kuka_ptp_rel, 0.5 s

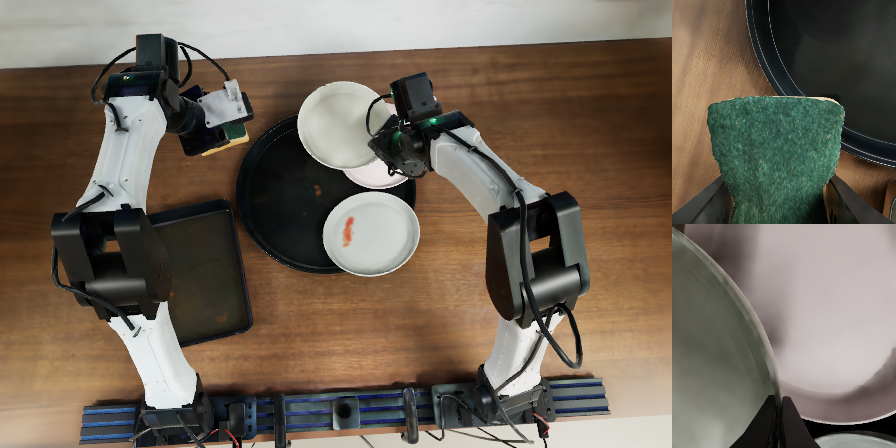R joints 15 113 83 -34 -7 58, 456 -100 95, 39 24 -89, -57 -70 -43, 3. L joints 0 120 107 -58 18 72, 484 200 148, 31 -31 -90, -93 -32 -21, 44. Camera -4 13 929, 36 -2 -93, -5 -100 0

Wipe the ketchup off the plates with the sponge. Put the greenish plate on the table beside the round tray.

R: PTP_REL {A1 -8.37, A2 -2.43, A3 -2.15, A4 -4.49, A5 -4.22, A6 -12.72}
R: GRIP(0.0)
L: PTP_REL {A1 0.00, A2 0.00, A3 0.00, A4 0.00, A5 -0.08, A6 0.00}
L: GRIP(0.0)
